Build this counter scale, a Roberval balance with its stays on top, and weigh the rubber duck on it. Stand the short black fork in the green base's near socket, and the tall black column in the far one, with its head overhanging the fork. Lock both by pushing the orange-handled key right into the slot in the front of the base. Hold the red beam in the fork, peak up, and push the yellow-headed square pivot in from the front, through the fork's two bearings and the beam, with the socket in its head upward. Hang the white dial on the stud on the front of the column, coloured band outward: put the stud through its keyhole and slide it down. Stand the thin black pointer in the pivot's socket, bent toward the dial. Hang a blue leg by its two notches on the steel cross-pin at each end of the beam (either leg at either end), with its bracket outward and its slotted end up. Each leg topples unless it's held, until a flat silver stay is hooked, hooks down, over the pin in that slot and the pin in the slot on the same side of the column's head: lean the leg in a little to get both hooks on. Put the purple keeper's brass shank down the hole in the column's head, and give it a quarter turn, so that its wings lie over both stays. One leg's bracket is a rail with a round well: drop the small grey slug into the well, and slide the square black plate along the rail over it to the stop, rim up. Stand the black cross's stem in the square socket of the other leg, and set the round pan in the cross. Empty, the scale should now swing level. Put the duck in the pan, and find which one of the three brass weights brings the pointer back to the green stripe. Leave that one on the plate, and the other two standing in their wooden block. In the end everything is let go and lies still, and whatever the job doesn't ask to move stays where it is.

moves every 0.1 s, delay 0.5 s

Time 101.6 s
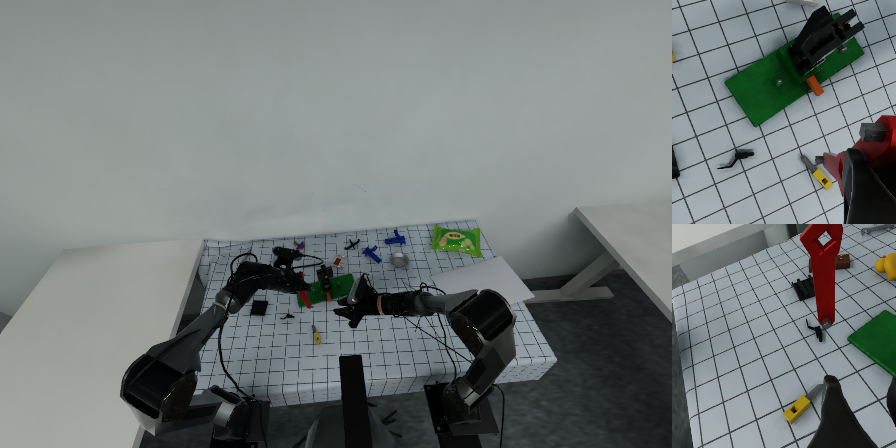C549 R492700341414546523536523590029 L466682351530587538592485463010

R468517508502523501500 L498495502504500500491
R473523504501524498500 L499495502503499499491
R483531496499524494500 L499495502503499500491
R489535490498523491500 L499495502
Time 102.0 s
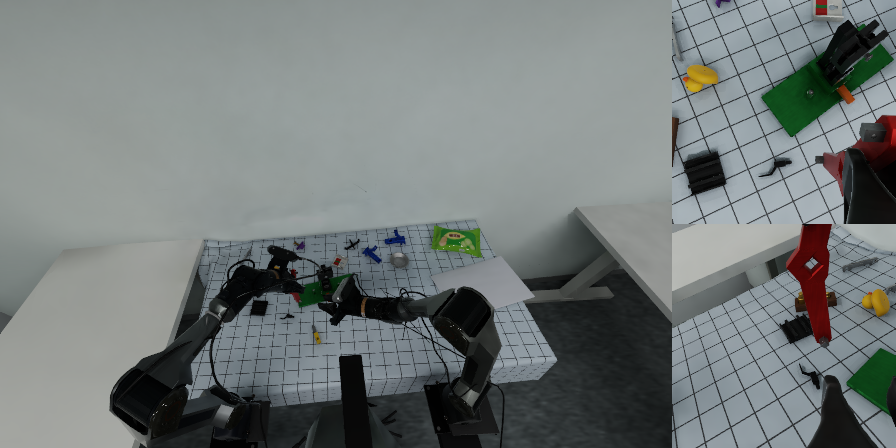C549 R481698345415537537547524585029 L461680352522585547591499459010

R495524491499515493500 L500495502
R499525486498513492500 L500497502
R502527482497512491500 L500498501
R501527480497511491500
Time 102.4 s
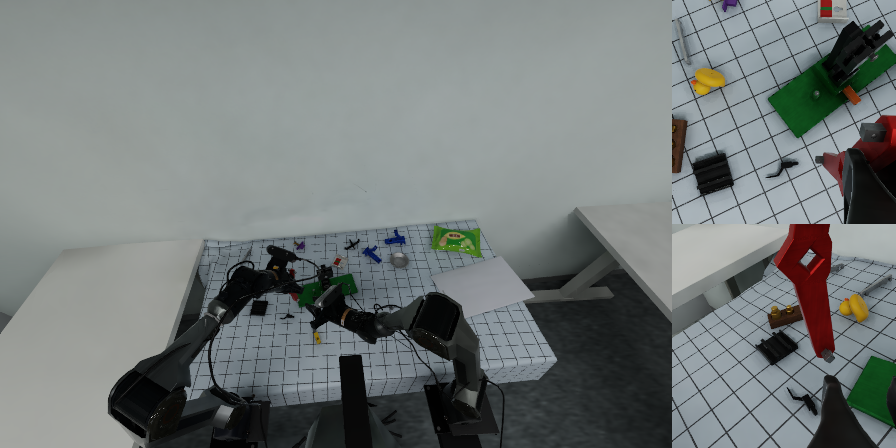C549 R472706345427538557567523571029 L461680352522585548591499459010

R504528477496510490500
R506529474496510490500
R508529473496509490500
R505520480497506492500
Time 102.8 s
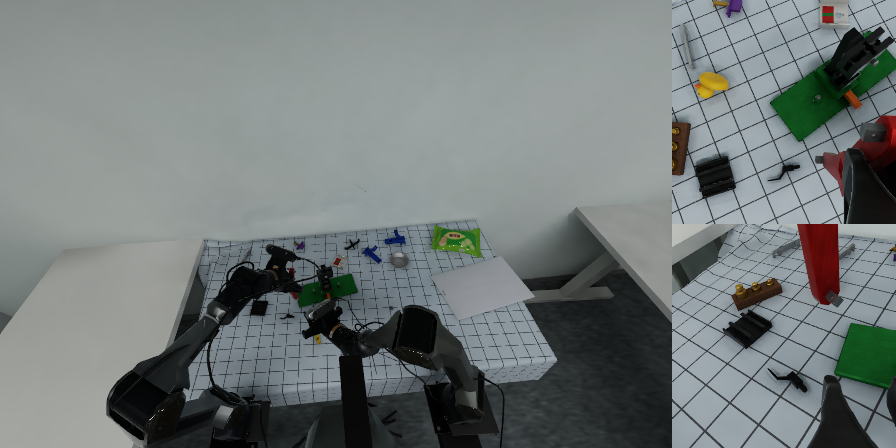C549 R473717339445547568582516555029 L460679352522584550591500460010

R504516483498504494500
R503513484498504494500
R503513484498503495500
R502512485498502495500
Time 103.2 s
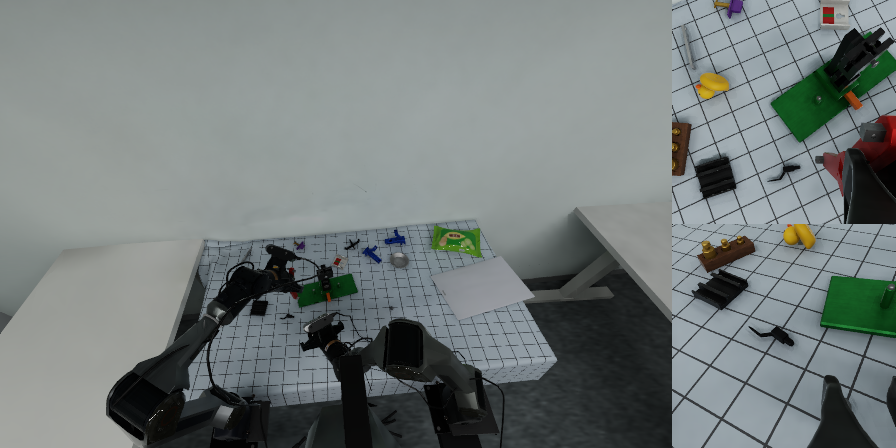C549 R476725333457555572588510546029 L460678352522584550592500460010

R501510487498502496500
R500508489499501497500
R499507489499501497500
R499507490
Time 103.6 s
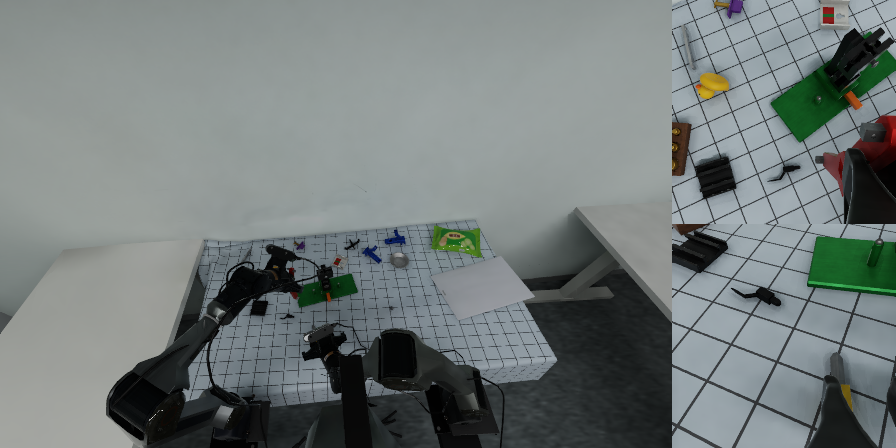C549 R479730328465560572591504540029 L460678352522584550591500460010

R499506491499501497500
R499506491
R498505493
R497503494
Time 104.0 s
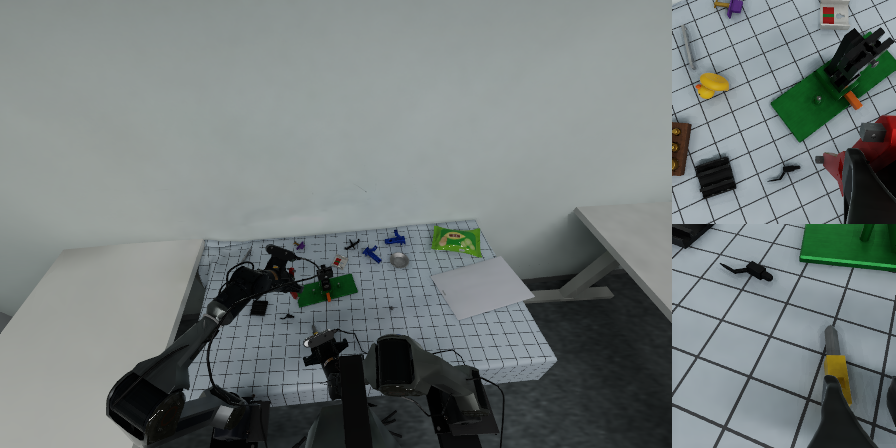C549 R480733325470562572593502537029 L460678352522584550591500460010

R496501496
R496500496
R496500497
R496501497
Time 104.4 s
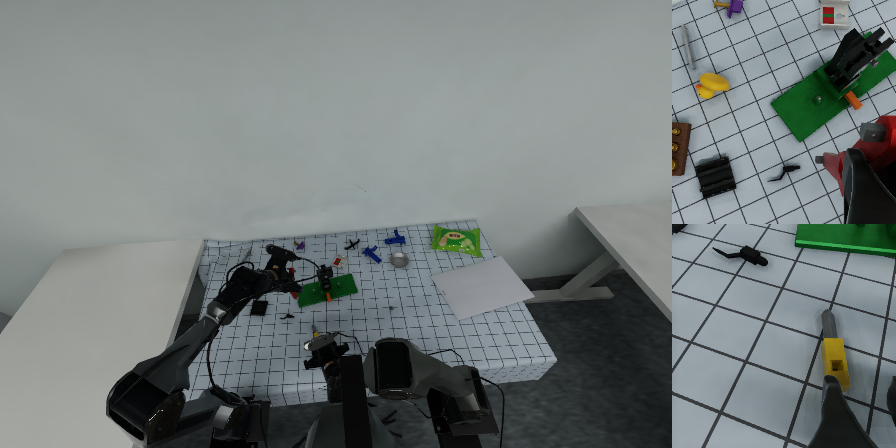C549 R481735323473564572593500536029 L460678352522584550591500460010

R496501497
R498501498
hold
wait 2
R498505506
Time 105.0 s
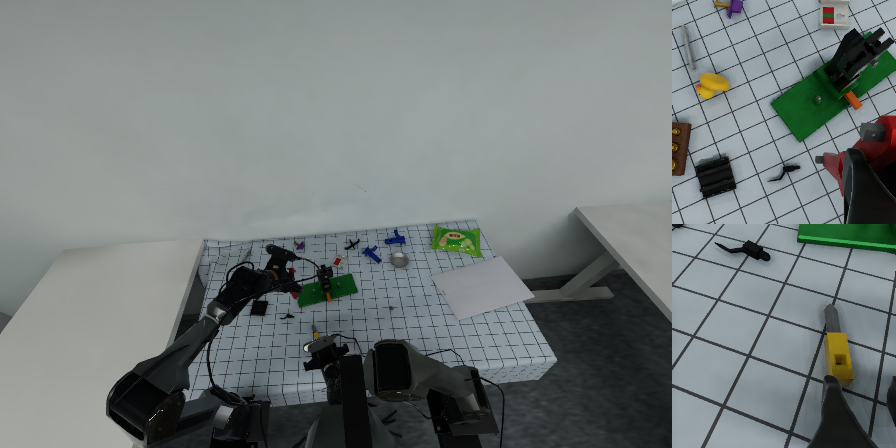C549 R481735322472564572593500536029 L460678352522584550591500460010

R496509511499499500500
R495510512
R496510513
R496510510
R496509508
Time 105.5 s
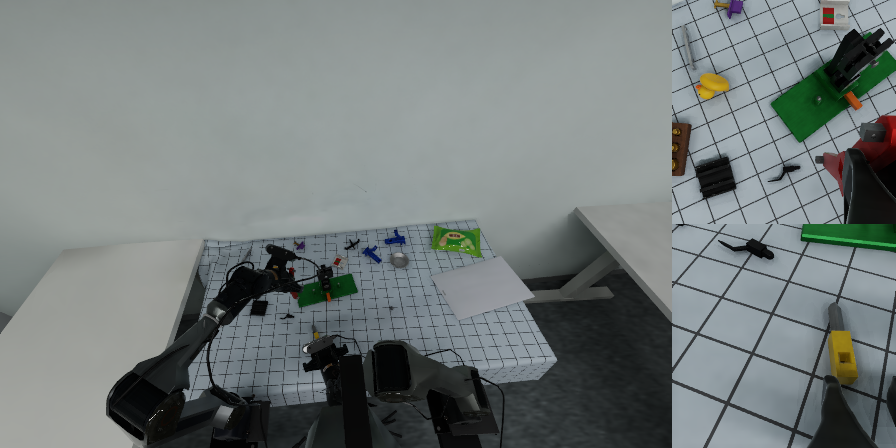C549 R480736323472563572593499537029 L460678353522584550591500460010

R497508507
R497508506
R497508506
R496508507
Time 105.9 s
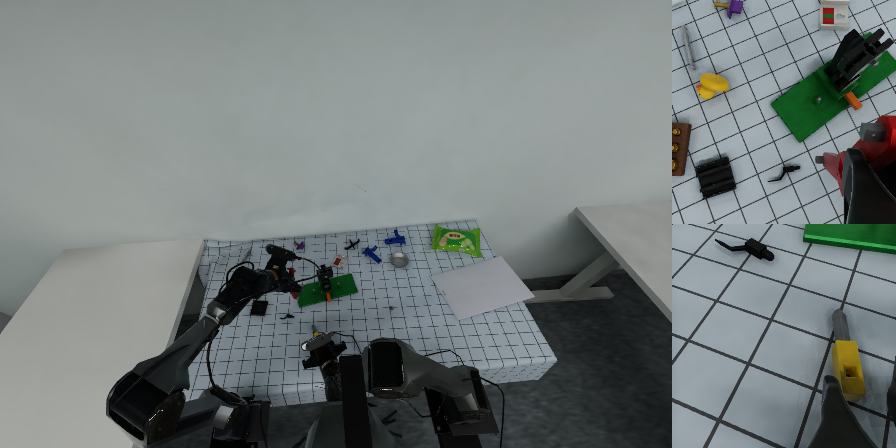C549 R479738326472563572593498538029 L460678353522584550591500460010

R497506505
R498504503498500501489
R499503501498500501489
R500503500498500501494
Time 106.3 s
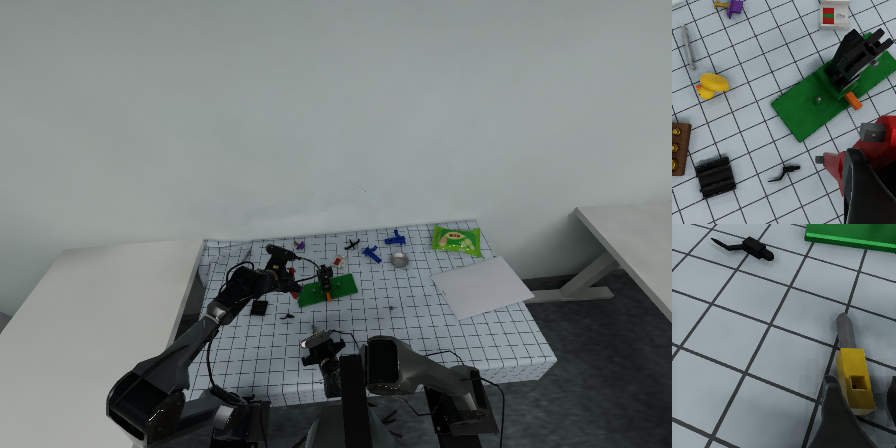C549 R478740328472563572593498538029 L460678353522584550591500460010

R500503500
R500502501
R500502501
R501502500498500500493
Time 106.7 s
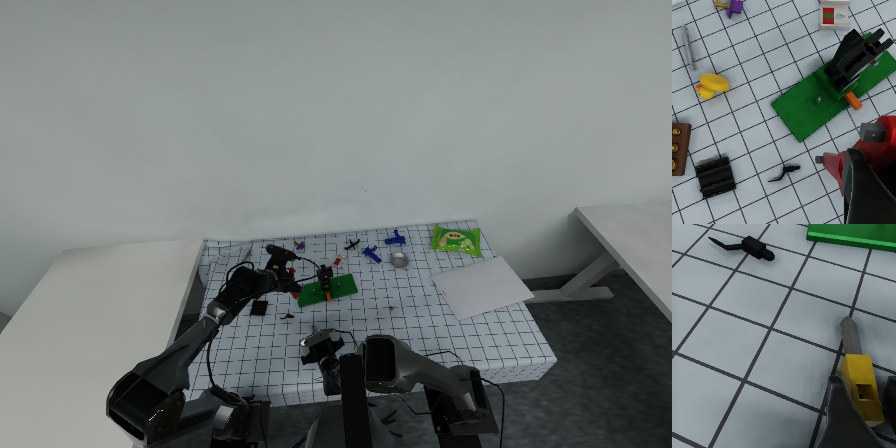C549 R478741329472563572592498538019 L460678353522584550591500460010

R500501500499500500493
hold
hold
hold
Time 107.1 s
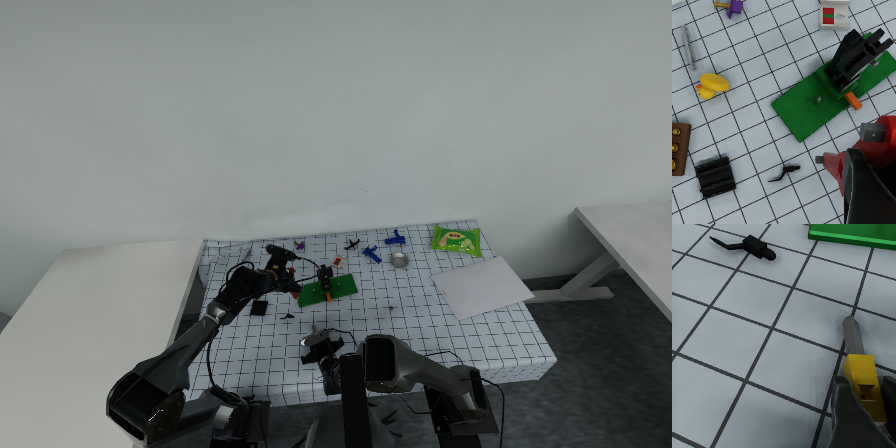C549 R477741329471564572592499538019 L460678353522584550591500460010

hold
R500500500500500500486
R500500500500500500486
R500500500500500500487
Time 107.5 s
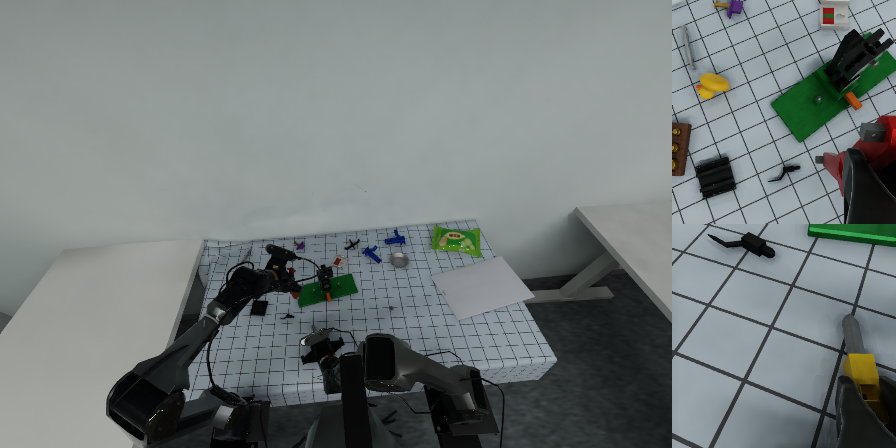C549 R477742329471564571592499538014 L460678353522584550591500460010

hold
hold
hold
hold
hold
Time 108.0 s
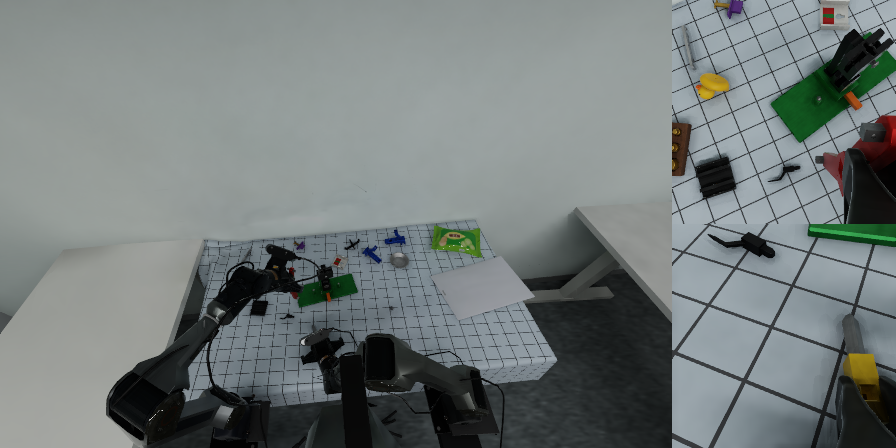C549 R477742329471564571592499538014 L460678353522584550592500460010

hold
L500504501496498497491
L501507501492495495491
L501511502488492493491
L501516502484489493491
L501518502482487492491
L501519501481486490491
L501519501481485490491
L501519501480485489491
L502519501480484489491
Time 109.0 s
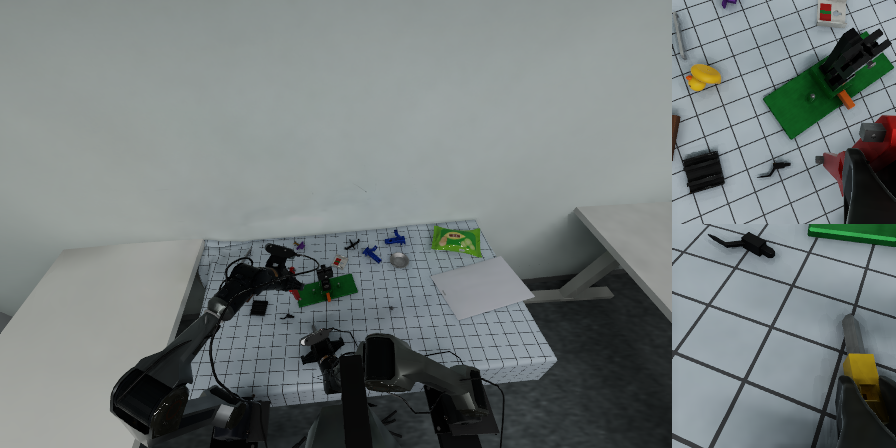C549 R477742329471564571592499538014 L461680353524587544594492466010

L502518501480484489491
L502518501481484489491
L502518501481484489491
L502518501481483489491
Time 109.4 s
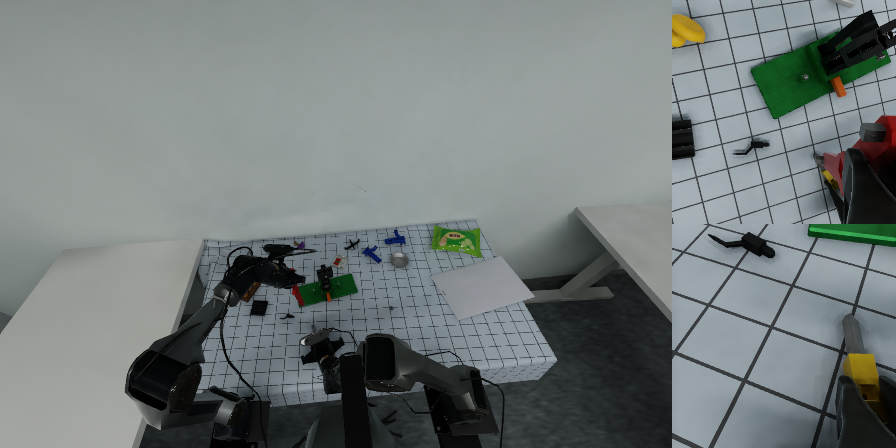C549 R477742329471564571592499538014 L461686354528591530596475486010

L502518500480483489491
L502517500481483489491
L502517500481483489491
L503516500481483489491
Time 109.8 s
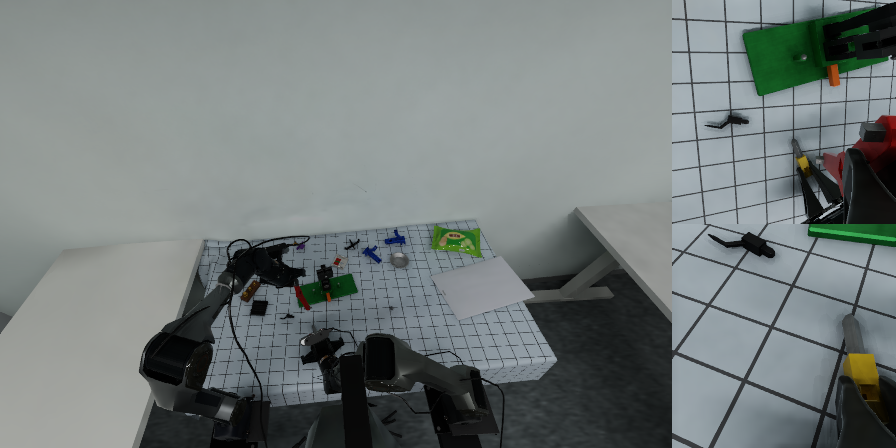C549 R477742329471564571592499538014 L462691356535592518593464508010

L503516500481483488491
L503516500481483488491
L503516500481483488491
L504515500482483488491
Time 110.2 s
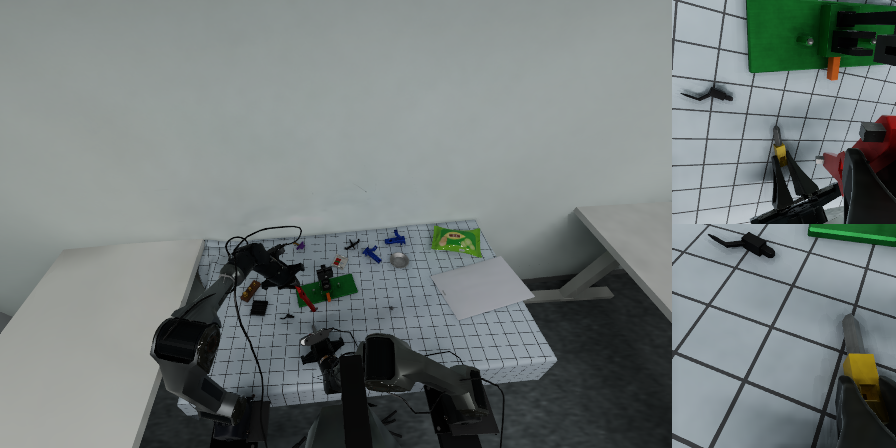C549 R477742329471564571592499538014 L462695357541590510586457528010

L504515500482482488491
L503515500482482488491
L503516499481482487491
L503517497481482487491
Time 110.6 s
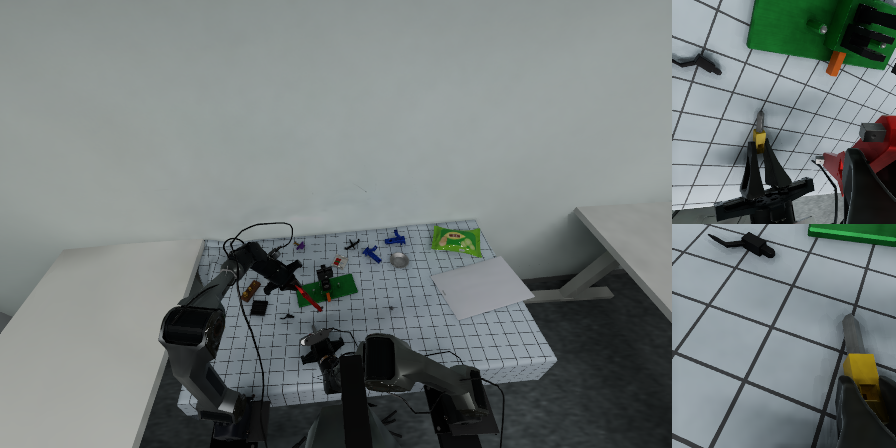C549 R477742329471564571592499538014 L462701358550586503573455551010

L504517496481482487491
R503490504 L504516496481482487491
R506481509501502500490 L503516497481482487491
R514475519502504500490 L503516497482482487491
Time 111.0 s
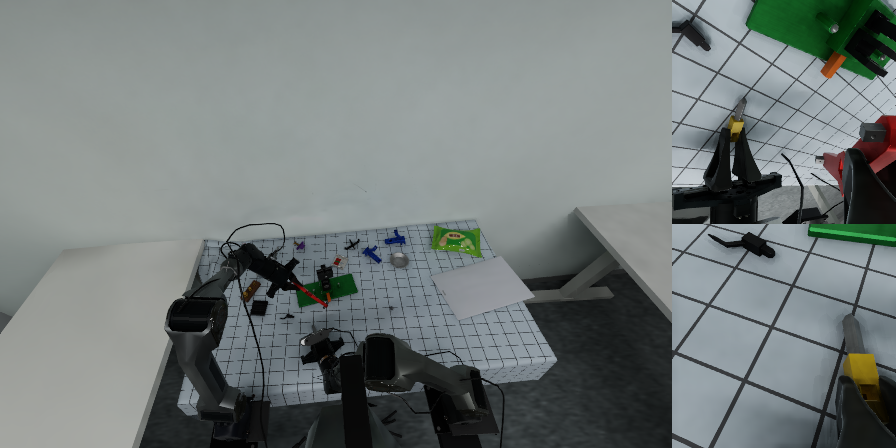C549 R477742329471564571592499538014 L463705360561579502554457572010

R520473527503506500490 L503515497482482487491
R517481522502505499490 L503511496486487490491
R518483523503505499490 L502510498487487490491
R520483526503505499490 L502511498487486490491
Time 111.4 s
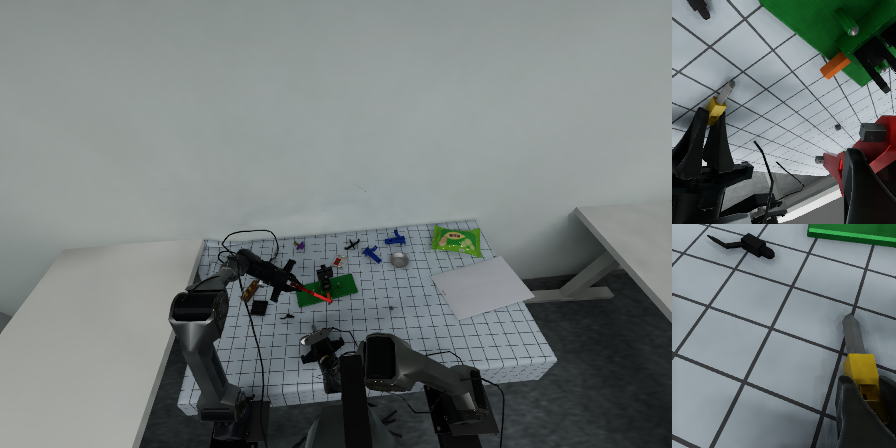C549 R478740330471564571593500537014 L463710361569573502536463586010

R518484523503505500490 L502511497488487491491
R518484525503505500490 L502512498487485490491
R517483526503504499490 L502513499486483489491
R514486526503503499490 L501514500486482488491
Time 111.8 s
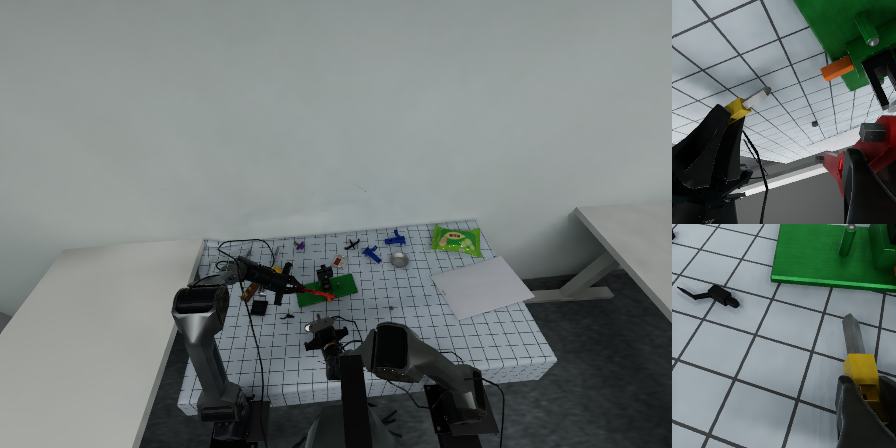C549 R482733338475563574595500532014 L464713361575566504519472594010

R509490525503502499490 L501514500486482488491
R502496522 L501513501488484490491
R496499521 L501511501489485491491
R495500514 L499508504491489492491
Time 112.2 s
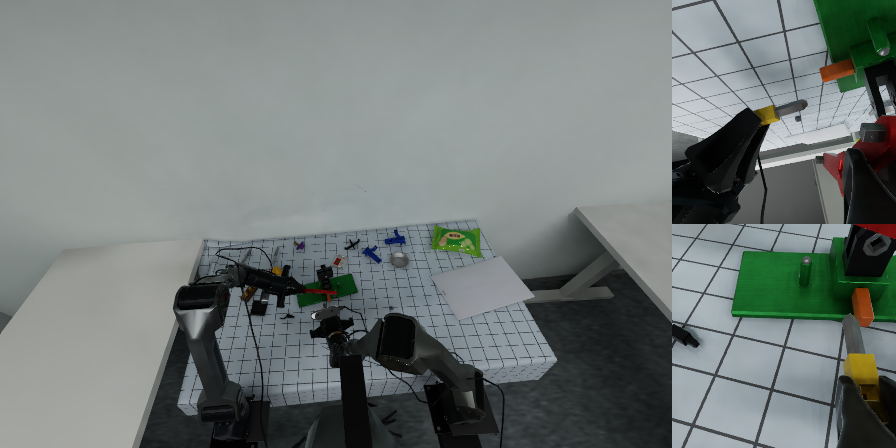C549 R489729348481561577597500524014 L465717362580558510500483599010

R496501507 L498506506493492494491
R497500502 L497504508495495495491
R497499501 L497500511497496496491
R498498501 L497499511497497496491
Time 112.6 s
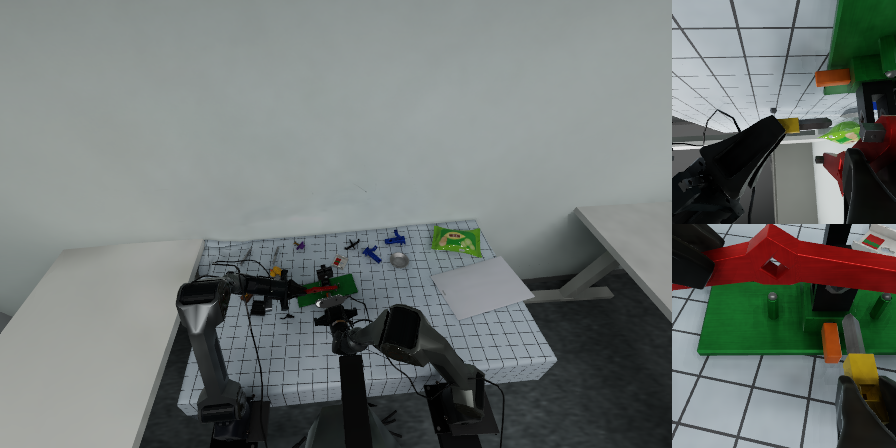C549 R490727355483560578598500521014 L465721362583553517484493599010

R498498501 L499498507497498496491
R498499501 L499499505497499496491
R498499501 L499499503498499496491
L499499504498500496491
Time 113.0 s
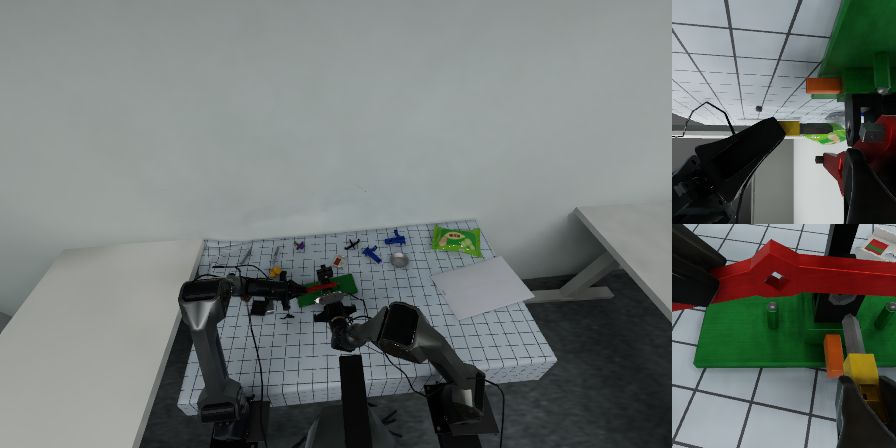C549 R490728356482560578598500522014 L464723365583552520479497598010

L499499504498500496491
L499498503497500496491
L500498499497500496491
L500498497497500496491
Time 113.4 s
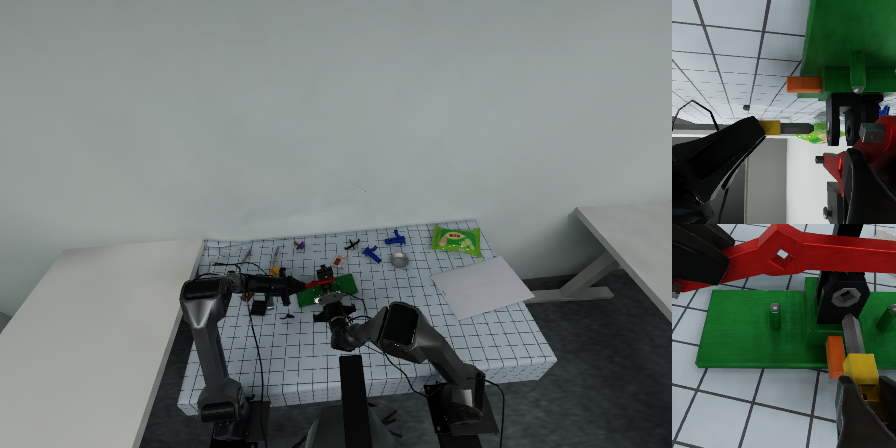C549 R489728356482560578597500523014 L464723369583552521477497597010

L501499496498501496491
L501499496498501496491
L501499495498500496491
L501498495498500496491
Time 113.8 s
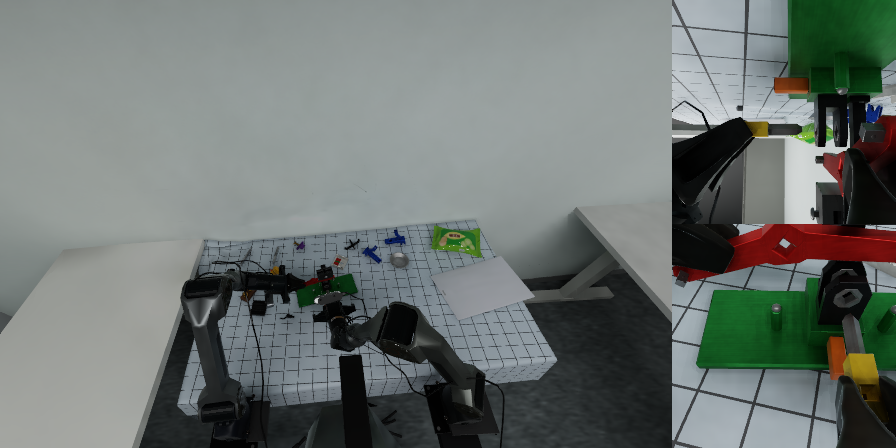C549 R489728356482560578597500523014 L463723371583552522476497597010

L501499496498500497491
L501500496
L500501497
hold
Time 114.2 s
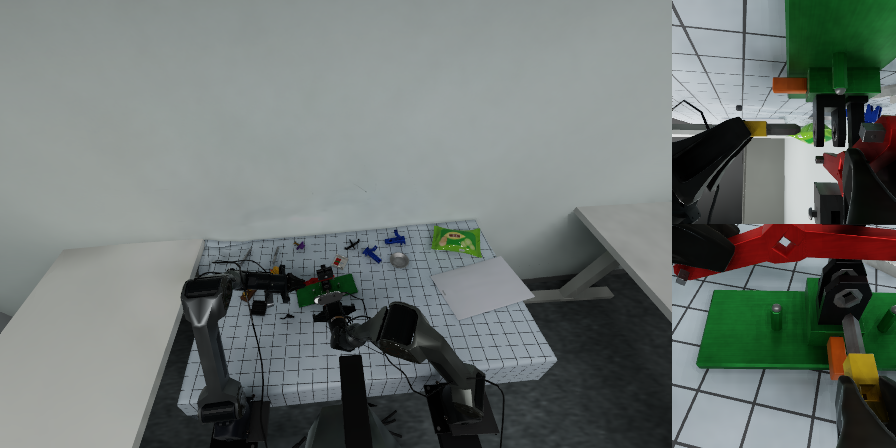C549 R489728356482560578597500523014 L463723371583551521477498597010

hold
hold
hold
R500500501 L500502500
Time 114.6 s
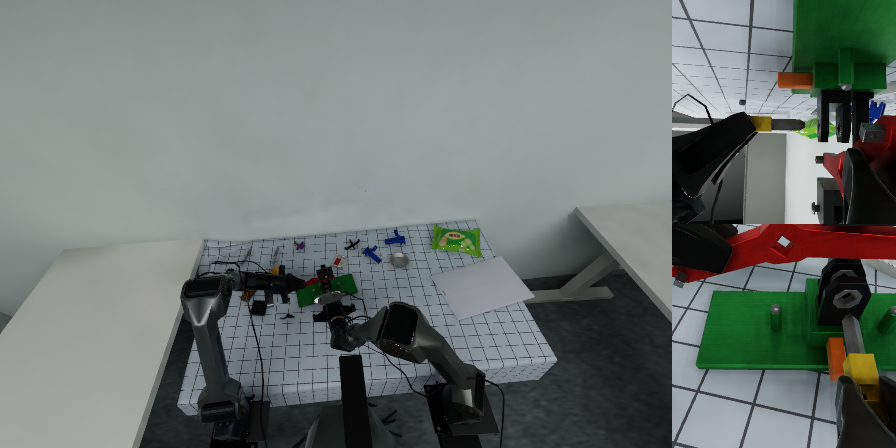C549 R489728356482560578597499523014 L463722370584550520477499597010

R500500502 L500504500
R500499503 L501506500500500502491
R500500504 L502508501
R500500503 L503509501499500503491
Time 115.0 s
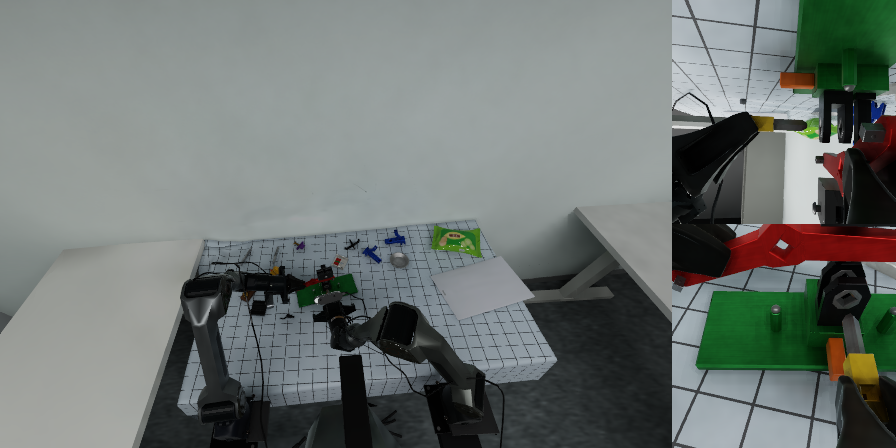C549 R489728357482560578597499523014 L463723370585549520476500597010

R501500503 L504511502499500504491
R502501502 L504509502500500505491
R502501502 L505508503500500505491
R502501502 L506508504500500505491
R502501501 L506506504500500504491
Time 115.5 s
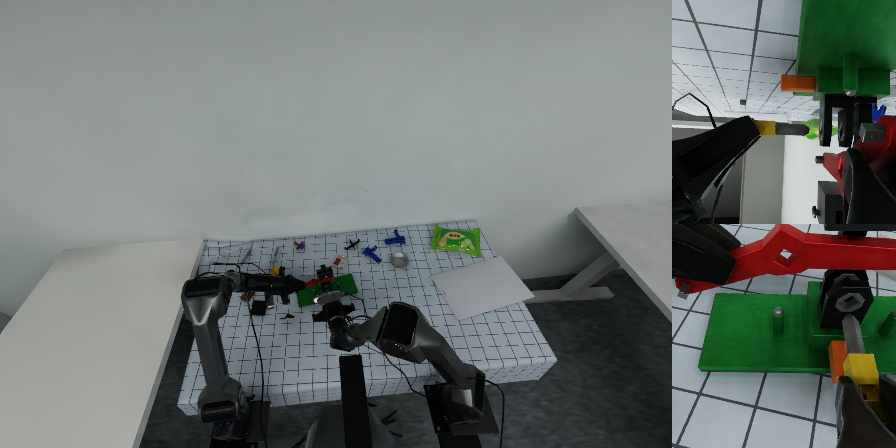C549 R488727357482559578597499523014 L463724370584550520476501597010

L507505504500500504491
L508503505500500504491
L508503504500501504491
L509502505501501505491
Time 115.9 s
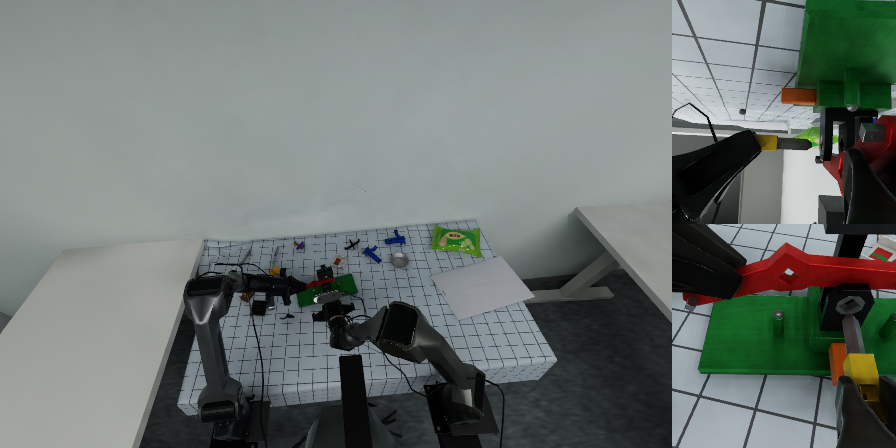C549 R489727357482559578597499523014 L464726370583553520476501597010

L509502505501501505491
L509501504501501505491
L509500504501501505491
L509500504501501505491
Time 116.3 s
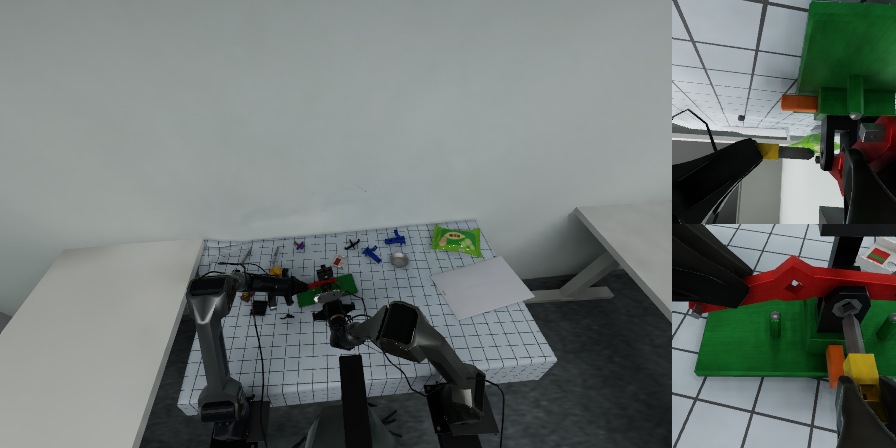C549 R489727358482559578597499523014 L466727370581555519475502597010

L508499504501501505491
L509498505502501505491
L509498505502502505491
L509497505502502505491
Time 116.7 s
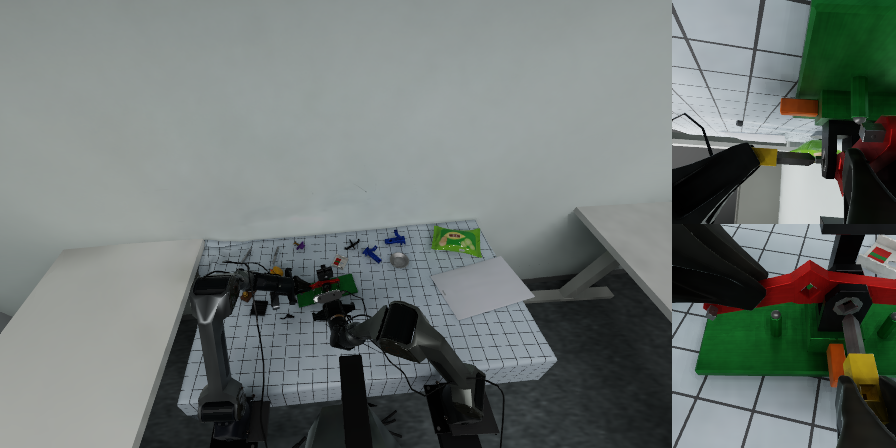C549 R489728358482560578597499523014 L468729371579558519475503597010

L509497505502502505491
L510497504502501505491
L509497504502501505491
L507496504503501504491
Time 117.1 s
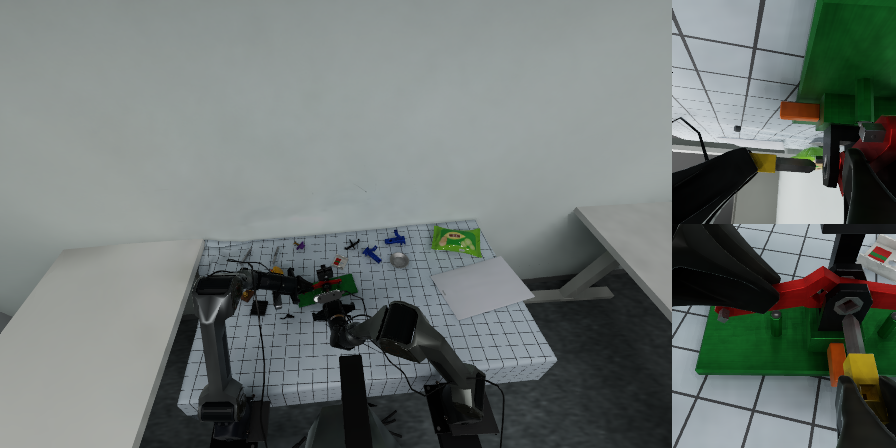C549 R489728358482560578597499523014 L470729371578560518475503597010

L504496504503502503491
L503496503503502502491
L503496503502502502491
L503496503502502502491
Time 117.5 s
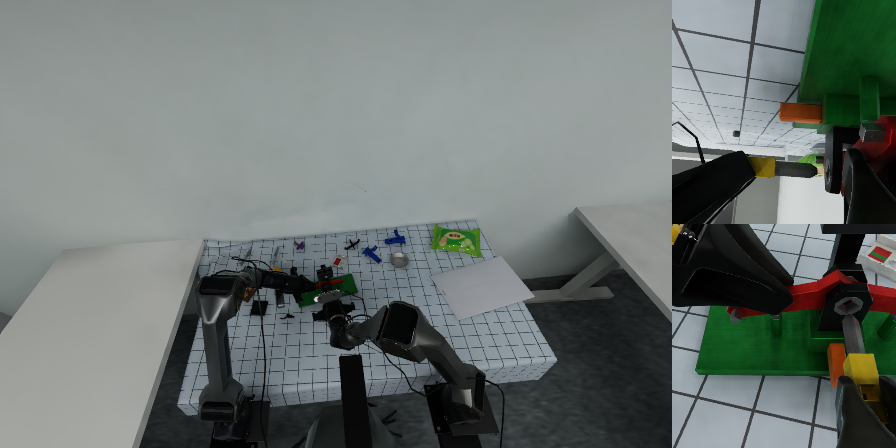C549 R489728358482560578597499523014 L472730372576563518474503597010

L502496503
L501497502
L500499502
L500500501
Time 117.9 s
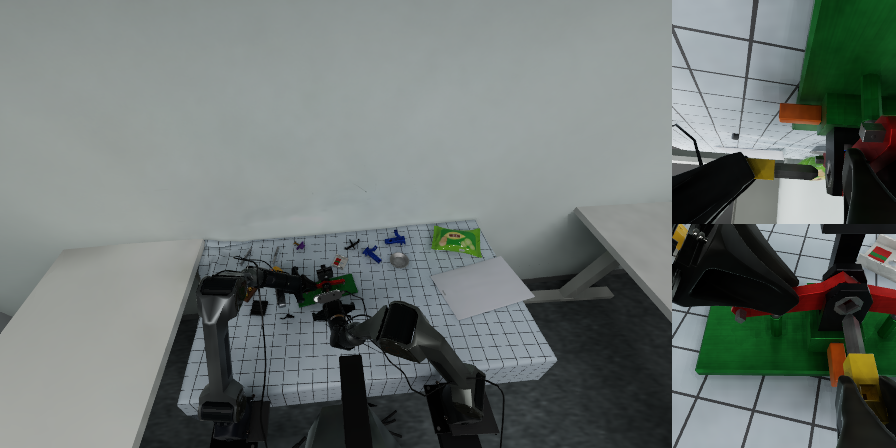C549 R489728357482560578597499523014 L473730372575564518475503597010

hold
hold
hold
hold
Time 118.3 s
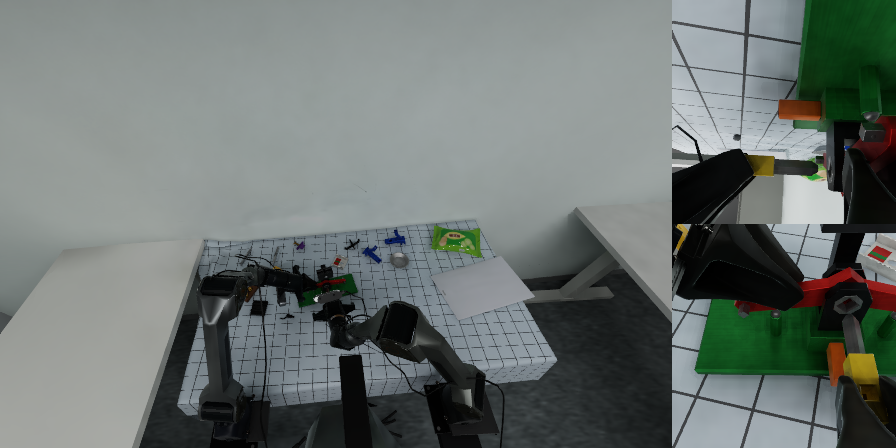C549 R489728357482560578597499523014 L473729373575564517476501597010

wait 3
R499500503 L500499500
R499500505
R498500508
R497499509
R496499508
R495499508
R495499509
R495499508
R496500509
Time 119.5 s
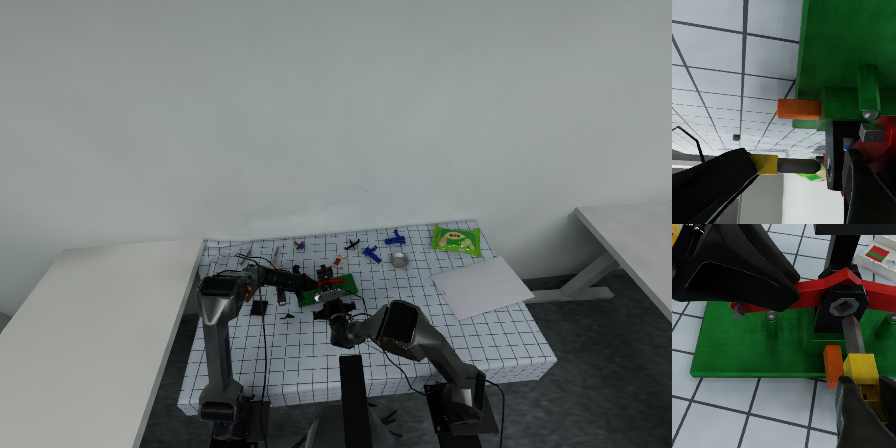C549 R489728359482560578597500522014 L473729373575564518476501597010

R496500510
R497500510
R497500510
R497500510
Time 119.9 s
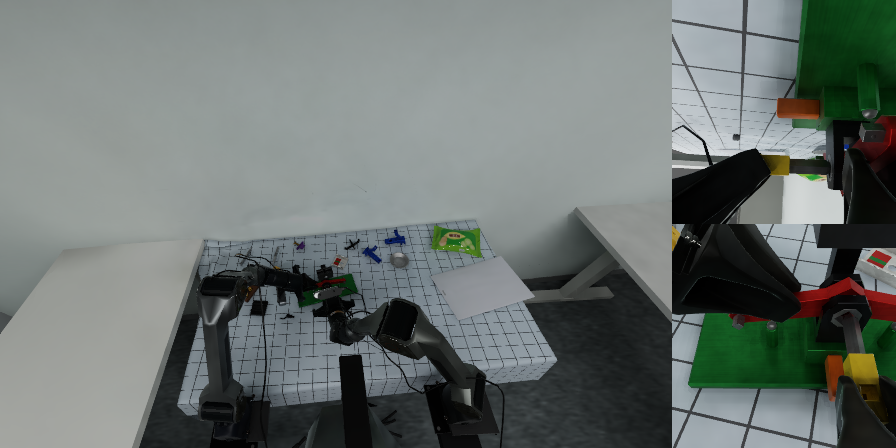C549 R488728361482560578597500523014 L473729373575564518476501597010

R498500509
R498500510
R498500511
R498500510
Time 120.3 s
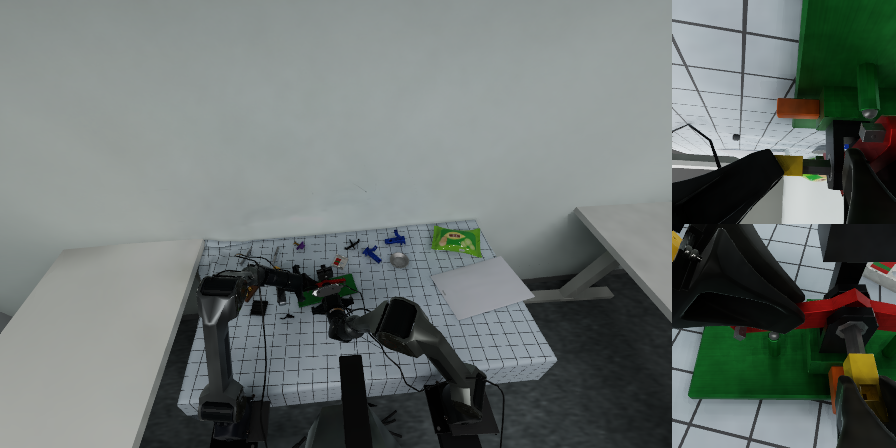C549 R487728363482560578597500523014 L473729373574564518476501597010

R498500510
R498500510
R498500509
R499500507
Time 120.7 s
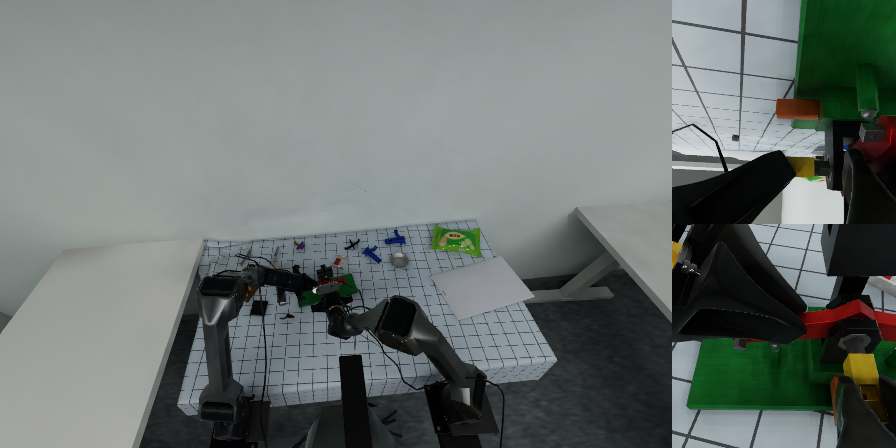C549 R487728365482560578597500523014 L473729373574565518476501597010

R499500505
R499500505
R499500505
R499500504
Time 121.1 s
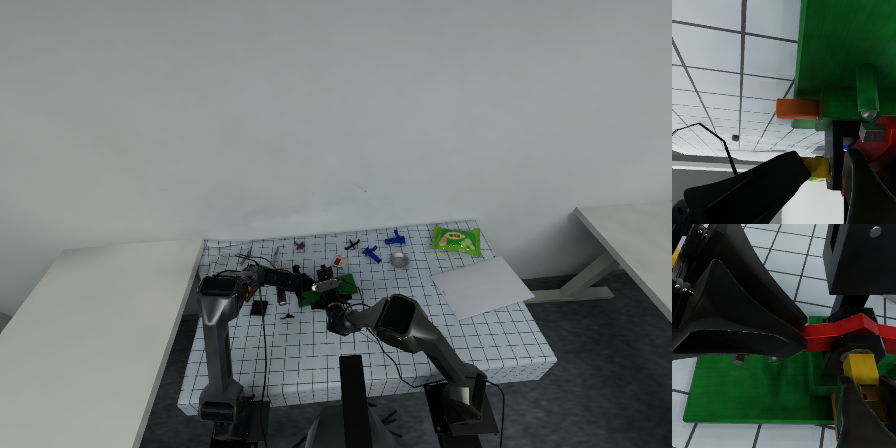C549 R486728368481560578597500524014 L473729373574565518476501597010

R499500504
R499500504
R499500504
R499500503500500500514 L501500500501500500514
R500500501500500500513 L500500500500500500513
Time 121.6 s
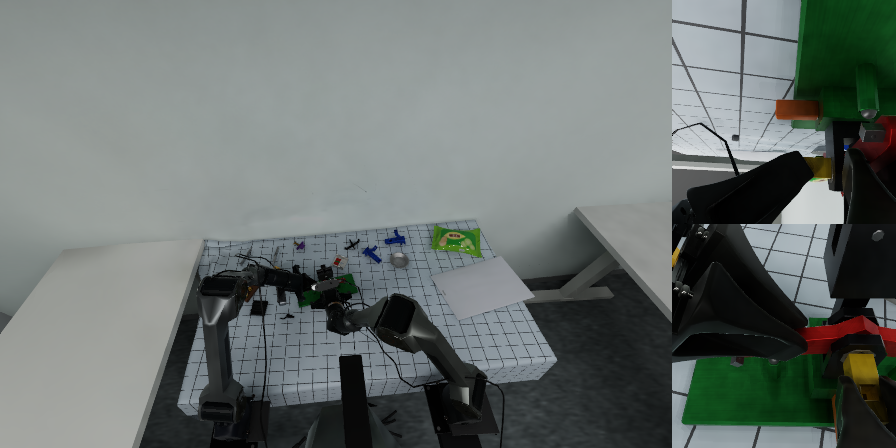C549 R486728368482560578597499524014 L473729373574565518476501597010

R502494492500500500510 L492493499500500500510
R503487481 L483488497
R504482478499497499500 L477483496
R505478480498495499500 L473482495501499502500
R508476488496491499500 L476478494504499503500
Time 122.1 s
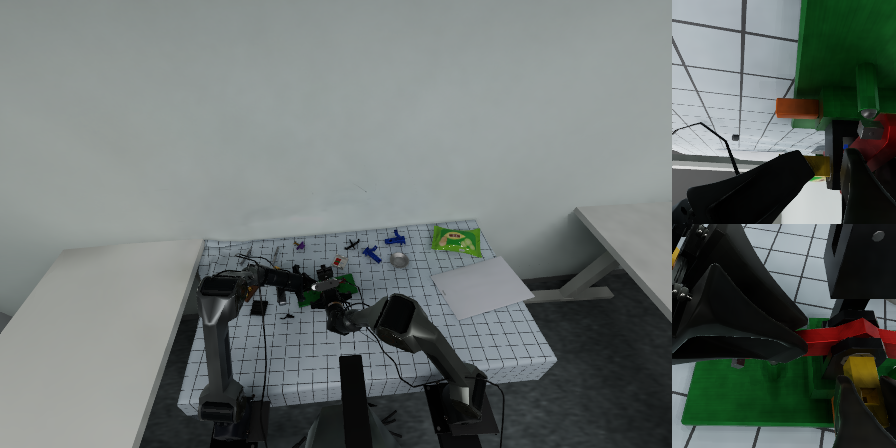C549 R486728368482560578597499523025 L474728373575564518476501597022

R510476493493487498500 L479474494506499504500
R515474498492483498500 L482467494511500506500
R519471500492479497500 L483462495514500508500
R522471499494476497500 L483458496517499510500
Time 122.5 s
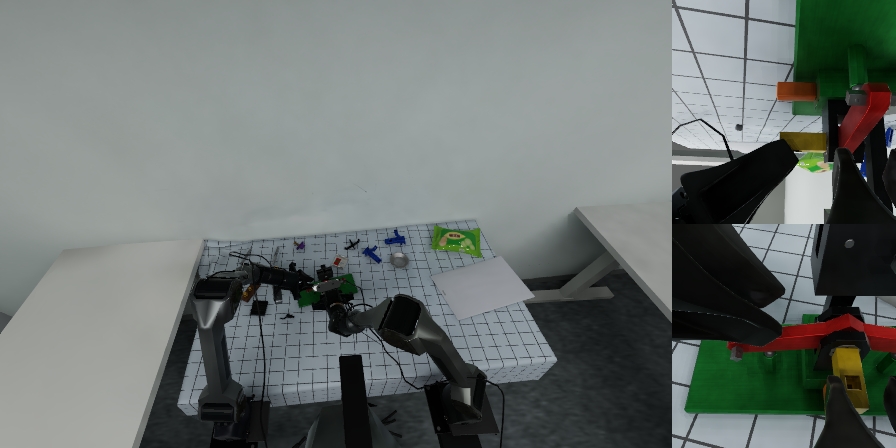C549 R488723364481561577597499525026 L469722372575563518477499597022

R524471497495475496500 L481456498520498511500
R525474496496476496500 L480458499520498511500
R524477497497477496500 L480461500519497511500
R520483496498481497500 L483470501515497509500
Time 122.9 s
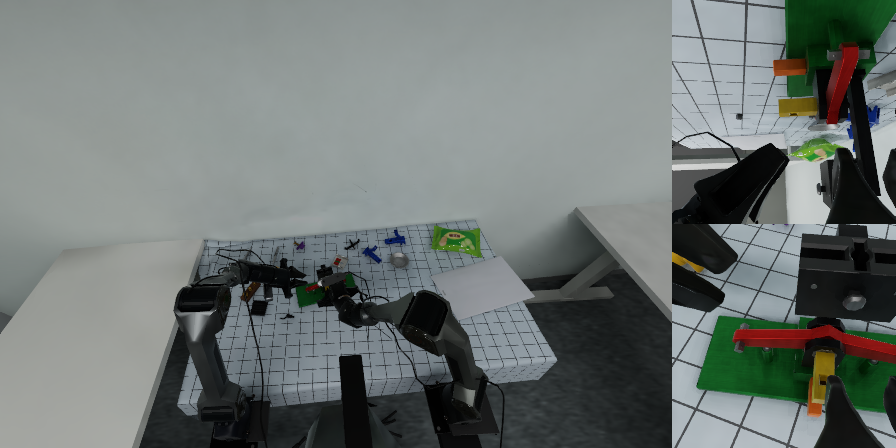C549 R493714365470567568592501539026 L464710370573564525478488597022

R520487501499482497514 L483471501515497509500
R521488507499482497514 L482468501516496509500
R518489509499484498507 L483471502514496509500
R514492518500485499526 L482469503515496509500
